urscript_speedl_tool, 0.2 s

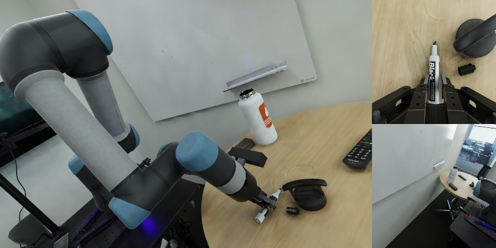R 10 425 374, 28 94 20, 58 0 -82, 17. Camera 455, -17 31 94, 88 48 0

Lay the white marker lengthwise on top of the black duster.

speedl(in_tool([0.001, 0.001, -0.036, 0.00, 0.00, 0.00]), a=5)
rq_move(255)
